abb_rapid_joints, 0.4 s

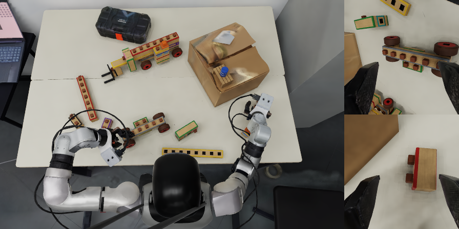R joints -37 -31 -29 3 29 76 -15, 371 -354 66, 68 -30 -67, -42 -91 -2, 66. L joints -80 108 -71 -5 -15 -64 -54, 209 174 184, 11 -53 -84, -32 78 -54, 66. Camera 14 3 1034, 32 0 -95, -2 -100 -1
T_ROB_R: MoveAbsJ [-37.3,-31.2,-28.6,2.9,29.4,75.7,-15.3], vmax, fine, tool0;
T_ROB_R: g_MoveTo 66.5;
T_ROB_L: MoveAbsJ [-79.9,107.7,-70.8,-4.7,-15.3,-64.3,-54.5], vmax, fine, tool0;
T_ROB_L: g_MoveTo 65.7;

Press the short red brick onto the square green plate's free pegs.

T_ROB_R: MoveAbsJ [-41.2,-31.7,-28.3,13.1,27.2,71.3,-17.4], vmax, fine, tool0;
T_ROB_R: g_MoveTo 67.0;
T_ROB_L: g_MoveTo 67.2;
